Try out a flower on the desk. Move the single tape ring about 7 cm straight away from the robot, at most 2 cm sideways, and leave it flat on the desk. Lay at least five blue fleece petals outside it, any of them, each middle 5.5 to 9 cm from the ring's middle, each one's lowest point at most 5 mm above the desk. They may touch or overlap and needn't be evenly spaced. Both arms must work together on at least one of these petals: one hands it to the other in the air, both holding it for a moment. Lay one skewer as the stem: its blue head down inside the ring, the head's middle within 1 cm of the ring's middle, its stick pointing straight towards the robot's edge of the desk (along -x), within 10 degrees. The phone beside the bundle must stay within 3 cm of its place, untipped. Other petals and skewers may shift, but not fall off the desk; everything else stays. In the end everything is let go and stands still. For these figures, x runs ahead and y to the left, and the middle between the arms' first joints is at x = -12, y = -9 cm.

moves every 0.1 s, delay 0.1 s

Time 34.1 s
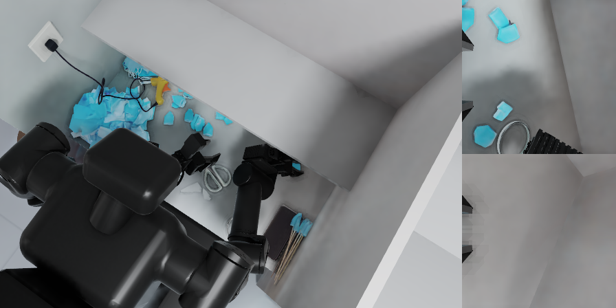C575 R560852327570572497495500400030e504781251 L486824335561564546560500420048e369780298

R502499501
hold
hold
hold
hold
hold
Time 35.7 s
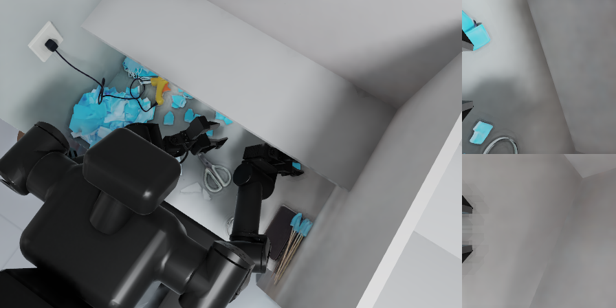C575 R561852328570571497495500400030e505781251 L493831355573556538545502411048e375781305

L504511536503511499500e512502514
L500512534503512501500e512501514
L498511531502513501500e513501514
L494512527501513502500e512500514
L491513523500512503500e511500513
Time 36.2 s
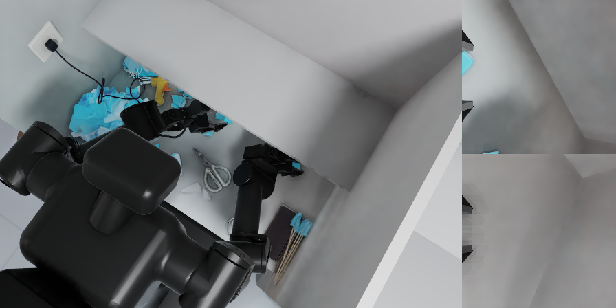C575 R561852328570571497495500400030e505781251 L493838369580556521521505402048e380781312

L489513518499512504500e511499513
L488512514498511505500e511499512
L487511512498510505500e510499510
L489509508497509504500e509499509
L490508506497507503500e507499507
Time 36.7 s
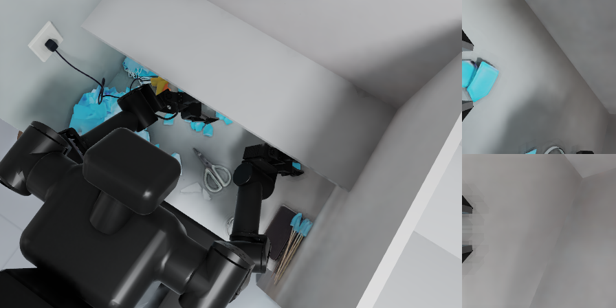C575 R561852328570571497495500400030e505781251 L486845374578563501500502400048e384781317

L492505504498505502500e505499505
L495503502499503501500e503500503
Le502500501
hold
hold
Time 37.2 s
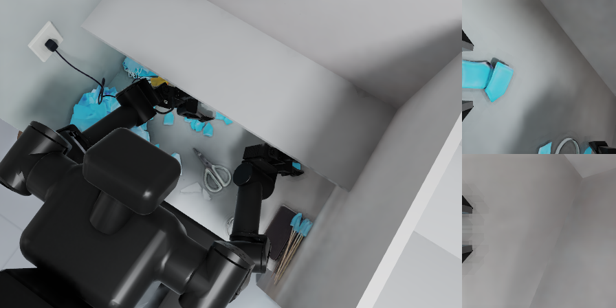C575 R561852328570571497495500400030e505781251 L484846375576564496495500400048e387780320

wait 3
R500500500500500500514 L508506500500502500500
R500500500500500500513 L516511500500503500500
R494487501500500500511 L520514500500504500500
R489475501 L521515500500503500500e520495519
R486471503e509500487 L516513501e514494516
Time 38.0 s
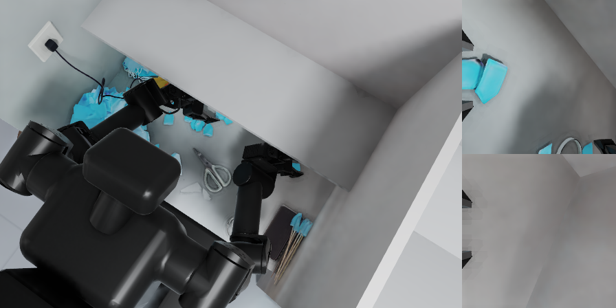C575 R559846328570571496494500400041e506781250 L491852375577564493491500400048e392780323

R486474501e509500489 L510509500
R493484501 L504505501
R497494502 L502502499
hold
hold
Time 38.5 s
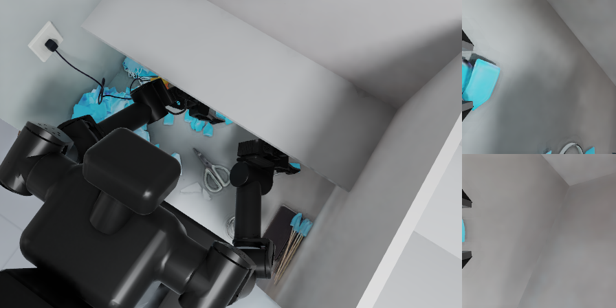C575 R555840328570571497495500400041e508781246 L494853375576564493490500400048e396779326

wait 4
L499500499500500500460
L499500499500500500460
L499500500500500501463
L498499501500500501468
L501489499500500500468e489498505
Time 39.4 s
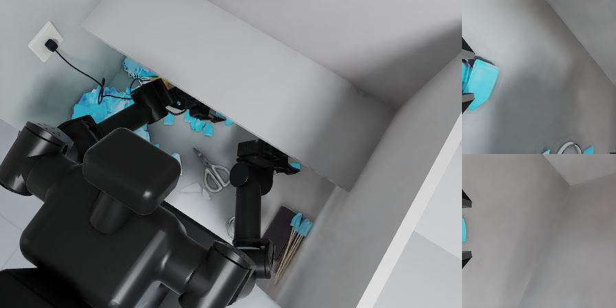C575 R555840328570571497495500400041e508781246 L494853375576564493490500400033e396779326

L503478498500500500468e484498505
L519477488
L535480478501500499490
L549488466500499498490
L554492464
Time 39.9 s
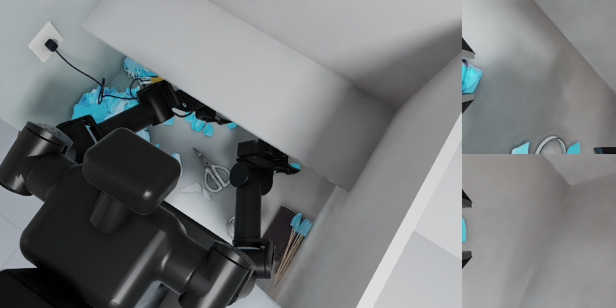C575 R555840328570571497495500400041e508781246 L504846368576565495493500400033e398779325

L555494463500499499490e532499496
L554493466e533496500
L548495470501500499490
L545498473
L532507480
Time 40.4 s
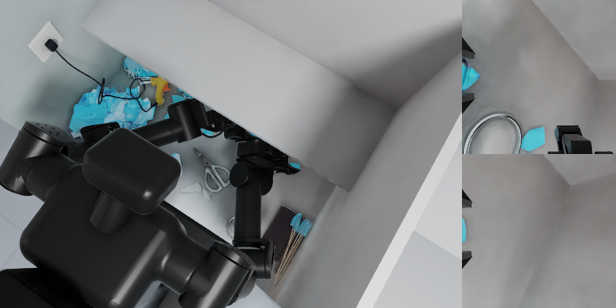C575 R555840328570571497495500400041e508781246 L528847352576565497495501400033e412778323

L523513487e522489513
L510516497
L503512504
L502504503
L502500501
